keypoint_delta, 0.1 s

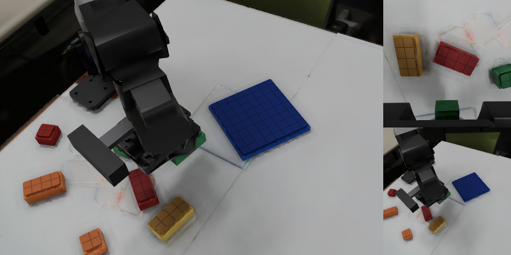R -78 546 397, 0 100 0, -69 1 72, 29. Camera 605, -10 79 61, 99 12 0

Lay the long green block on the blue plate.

R520487519498501516495499492
